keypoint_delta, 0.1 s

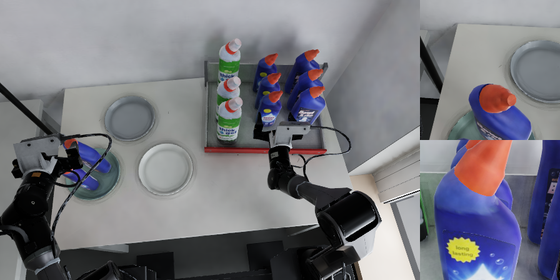R 202 825 423, 0 22 98, 100 2 -1, 93. L -380 685 259, -18 58 79, 98 1 21, 92. Camera 974, 0 92 39, 100 0 0

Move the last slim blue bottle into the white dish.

R526485486487509495496508502 L493526482521512485510516495
